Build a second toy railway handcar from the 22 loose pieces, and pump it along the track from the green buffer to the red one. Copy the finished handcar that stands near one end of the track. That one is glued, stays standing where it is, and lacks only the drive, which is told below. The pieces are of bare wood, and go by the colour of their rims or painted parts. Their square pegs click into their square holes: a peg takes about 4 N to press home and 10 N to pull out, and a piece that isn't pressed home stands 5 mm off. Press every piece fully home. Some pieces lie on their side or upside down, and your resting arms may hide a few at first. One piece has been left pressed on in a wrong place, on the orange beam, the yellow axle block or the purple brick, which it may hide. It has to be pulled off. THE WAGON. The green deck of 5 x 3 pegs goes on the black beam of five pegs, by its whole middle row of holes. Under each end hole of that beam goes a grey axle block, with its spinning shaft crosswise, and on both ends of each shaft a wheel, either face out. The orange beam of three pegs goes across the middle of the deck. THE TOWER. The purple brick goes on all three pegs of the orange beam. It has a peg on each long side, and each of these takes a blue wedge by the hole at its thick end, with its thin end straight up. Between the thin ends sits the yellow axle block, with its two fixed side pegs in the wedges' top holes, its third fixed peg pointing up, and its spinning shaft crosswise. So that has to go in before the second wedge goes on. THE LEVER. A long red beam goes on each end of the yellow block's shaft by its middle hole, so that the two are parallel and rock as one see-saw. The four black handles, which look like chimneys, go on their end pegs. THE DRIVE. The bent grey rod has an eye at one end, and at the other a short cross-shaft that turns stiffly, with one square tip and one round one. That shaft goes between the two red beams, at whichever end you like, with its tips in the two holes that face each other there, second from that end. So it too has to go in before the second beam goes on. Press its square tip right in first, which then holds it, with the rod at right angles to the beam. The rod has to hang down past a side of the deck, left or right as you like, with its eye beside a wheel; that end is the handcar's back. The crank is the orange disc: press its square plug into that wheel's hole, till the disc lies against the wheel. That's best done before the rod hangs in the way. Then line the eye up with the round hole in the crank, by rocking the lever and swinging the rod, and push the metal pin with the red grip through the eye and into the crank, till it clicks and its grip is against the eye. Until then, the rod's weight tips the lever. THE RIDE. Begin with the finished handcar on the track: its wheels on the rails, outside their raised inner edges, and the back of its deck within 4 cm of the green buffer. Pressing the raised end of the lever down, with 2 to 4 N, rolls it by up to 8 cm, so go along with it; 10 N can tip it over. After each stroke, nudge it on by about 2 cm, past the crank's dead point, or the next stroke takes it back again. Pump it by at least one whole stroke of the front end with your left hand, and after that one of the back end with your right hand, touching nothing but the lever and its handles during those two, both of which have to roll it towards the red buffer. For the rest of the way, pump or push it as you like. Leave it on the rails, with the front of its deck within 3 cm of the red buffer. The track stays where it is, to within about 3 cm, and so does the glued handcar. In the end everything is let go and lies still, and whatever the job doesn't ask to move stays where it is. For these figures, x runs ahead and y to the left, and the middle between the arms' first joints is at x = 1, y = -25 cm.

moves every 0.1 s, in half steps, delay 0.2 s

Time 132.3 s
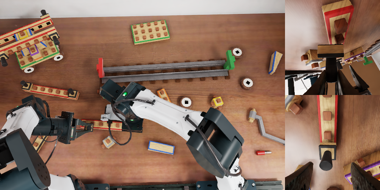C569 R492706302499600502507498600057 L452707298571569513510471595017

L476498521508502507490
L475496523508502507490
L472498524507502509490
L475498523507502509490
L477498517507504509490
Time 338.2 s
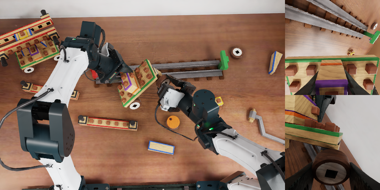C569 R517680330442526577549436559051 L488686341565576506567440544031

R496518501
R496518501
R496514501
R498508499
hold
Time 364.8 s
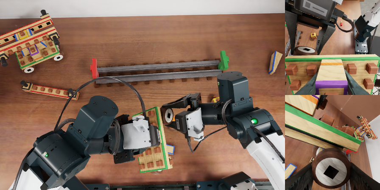C569 R516656295409541510484445582051 L507646277577562514515505401031

R499496502 L502500494
R499496502 L502500494
R500496500 L502502494
L502502494
L502502494
L504502495
R499498502498494499490 L505500491497506497490
R501500504496486499490 L506498489499508496490
R501502504494482500490 L505498491499508496490
R500502500493480502490 L506498489499508496490
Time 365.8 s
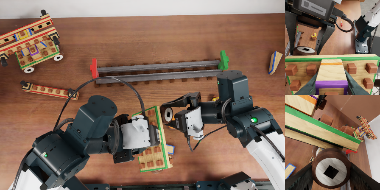C569 R516656295410543508482447583051 L507646277578561515515505401031

R501504498492482499490 L506496487499508496490
R500504500492482497490 L508496488499510496490
R498504499492482493490 L508494488499510496490
R497504501493480489490 L508492488500510494490
R499504502494482487490 L508492488500508494490
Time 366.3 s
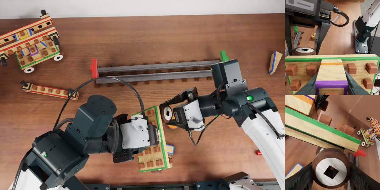C569 R516656296412547493471457585051 L507645277578561514514505401031

R498506506497482484490 L508492488499508496490
R497516503498482482490 L515476480504516489490
R497524503499484485490 L522462474508522482490
R499526502500488487490 L525456471509526480490
R500530500501494490490 L527448465512530477490
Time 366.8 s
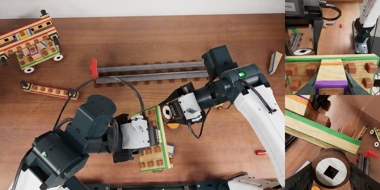C569 R516656296419555481458467585051 L507645277578560514513506401031

R503532499501498492490 L528442461513532475490
R503536499498500493490 L530438457514536471490
R504538495496500492490 L533432454515538469490
R505542493494500492490 L535428449516542467490
R506546489491500495490 L534430446515542469490
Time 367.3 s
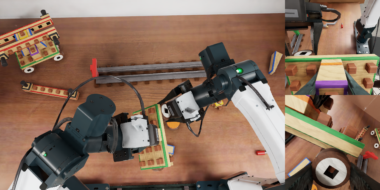C569 R515655297419556483456463582051 L507644278579560515513508401031

R508548490489500496490 L534430444515542469490
R508546488484498492490 L534430444513542469490
R508544490481494487490 L534430446513542469490
R505542491486498485490 L534430446515540469490
R501540496493500483490 L532432450515538469490
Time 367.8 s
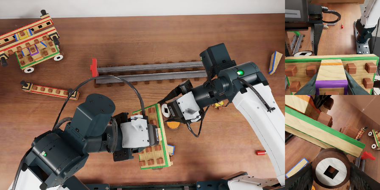C569 R515655296419555482457463582051 L507644278579559514512507401031

R503540497498506487490 L532432452517538470490
R504542495500508489490 L532432450515538469490
R506546489493504489490 L531432447514540471490
R507550486483498488490 L532434444512540470490
R505550487483494488490 L532434445512540470490
